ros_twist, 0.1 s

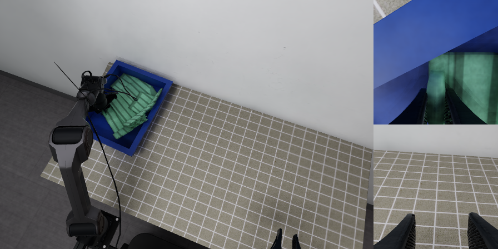R 180 -289 153, 96 2 -27, 4 -100 6, 38. L 410 501 20, -5 16 -99, 83 -54 -13, 12. Camera 98 3 953, 37 13 -92, 34 -94 0

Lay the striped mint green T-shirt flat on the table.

right_twist: {linear: {x: 0.000, y: 0.000, z: 0.000}, angular: {x: 0.00, y: 0.00, z: 0.00}}
right_gripper: {position: 0.038}
left_twist: {linear: {x: 0.001, y: -0.006, z: 0.087}, angular: {x: 0.00, y: -0.01, z: 0.07}}
left_gripper: {position: 0.000}
